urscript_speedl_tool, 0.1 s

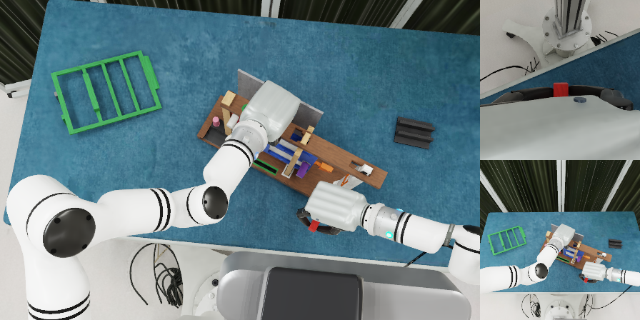R 158 967 61, -22 89 -41, -88 0 48, 14, tips -9 83 130, -8 122 136, -15 90 84, -33 89 79, -52 94 76. L 84 856 248, 19 98 -8, 48 -2 88, 36, tips -7 65 136, -5 123 143, 6 84 87, 23 85 82, 42 91 79. Camera 1118, 0 98 21, 100 0 0

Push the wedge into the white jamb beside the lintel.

speedl(in_tool([0.007, -0.007, -0.027, -0.03, -0.04, 0.02]), a=5) # right
rq_move(255) # right
set_thumb([0.000, 0.000, 0.000]) # right
set_index([0.000, 0.000, 0.000]) # right
set_middle([0.000, 0.000, 0.000]) # right
set_ring([0.000, 0.000, 0.000]) # right
set_little([0.000, 0.000, 0.000]) # right
speedl(in_tool([0.004, 0.000, -0.001, 0.00, 0.00, 0.00]), a=5) # left
rq_move(255) # left
set_thumb([0.000, 0.000, 0.000]) # left
set_index([0.000, 0.000, 0.000]) # left
set_middle([0.000, 0.000, 0.000]) # left
set_ring([0.000, 0.000, 0.000]) # left
set_little([0.000, 0.000, 0.000]) # left
